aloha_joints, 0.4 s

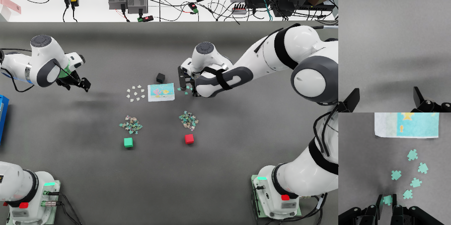R joints 13 31 20 -121 -21 147 -45, 464 -196 25, -1 -1 -100, 100 8 -1, 20. L joints -2 10 -12 -142 5 152 -12, 459 396 83, 0 0 -100, -14 -99 0, 89. Camera -80 -29 1024, 40 -3 -92, -3 -100 2
[-0.041, 0.174, -0.218, -2.479, 0.083, 2.653, -0.201, 1.00, 0.228, 0.545, 0.357, -2.113, -0.365, 2.567, -0.777, 0.22]

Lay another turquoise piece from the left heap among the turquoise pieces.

[-0.041, 0.174, -0.218, -2.479, 0.083, 2.653, -0.201, 1.00, 0.245, 0.570, 0.351, -2.091, -0.378, 2.581, -0.776, 0.32]
